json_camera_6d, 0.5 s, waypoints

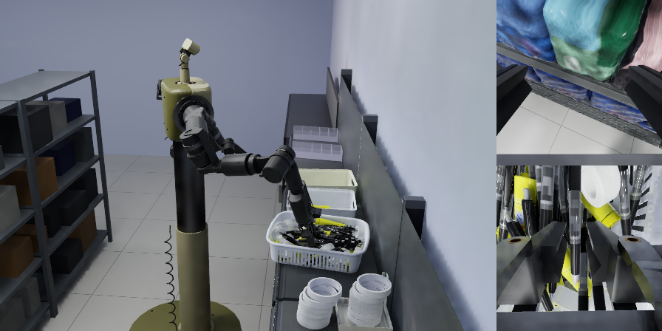R 204 229 1591, 29 77 57, -22 64 -74, 17. L 128 69 2889, 69 57 44, 29 33 -90, 78. Base. Camera 849, 0 -94 -34
{"right": {"position": [0.204, 0.229, 1.591], "rotation": [0.931, -0.092, -0.354, -0.219, 0.636, -0.740], "gripper": 0.017}, "left": {"position": [0.128, 0.069, 2.889], "rotation": [0.658, -0.750, -0.060, 0.294, 0.329, -0.897], "gripper": 0.078}, "base": [0.000, 0.000, 0.000]}

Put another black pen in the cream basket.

{"right": {"position": [0.207, 0.237, 1.597], "rotation": [0.929, -0.090, -0.359, -0.224, 0.635, -0.739], "gripper": 0.004}, "left": {"position": [0.128, 0.069, 2.889], "rotation": [0.658, -0.751, -0.059, 0.295, 0.329, -0.897], "gripper": 0.078}, "base": [0.000, 0.000, 0.000]}
